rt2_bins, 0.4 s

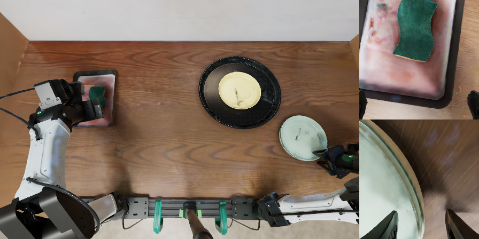R 183 -500 25, 31 21 -93, -81 -44 -37, 43. L 334 374 138, 48 9 -87, 20 -98 1, 91. Camera 63 35 789, 34 1 -94, 1 -100 0

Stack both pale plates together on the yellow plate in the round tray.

0 128 128 129 127 130 128 255 128 128 128 128 128 128 0
